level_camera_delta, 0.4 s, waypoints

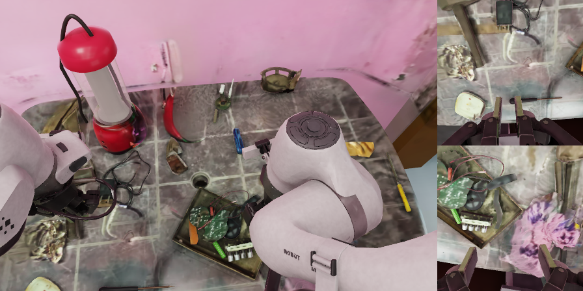R 121 705 237, 0 100 0, 93 1 38, 84. L -284 654 221, 0 100 1, 100 0 7, 22. Camera 850, 0 86 51, 100 0 0

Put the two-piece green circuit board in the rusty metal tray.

R499501501500500500499 L500500500500500500499
